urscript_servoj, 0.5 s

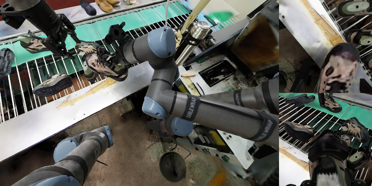R joints -31 -71 -125 -29 85 5, 387 46 368, 44 58 -69, 79 -61 -1, 46. L joints -82 -81 -87 -107 79 -67, 414 176 412, -6 -20 -98, 97 -25 0, 88. Camera 65 -7 757, 30 -16 -94, -19 -98 10
servoj([-0.5377, -1.2320, -2.1738, -0.5003, 1.4896, 0.0901]) # right
rq_move(121) # right
servoj([-1.4368, -1.4069, -1.5201, -1.8683, 1.3750, -1.1737]) # left
rq_move(0) # left

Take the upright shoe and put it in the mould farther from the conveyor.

servoj([-0.2479, -0.9688, -2.1210, -1.3164, 0.8303, 1.1192]) # right
rq_move(236) # right
servoj([-1.1950, -1.4528, -1.6018, -1.7849, 1.4001, -0.9290]) # left
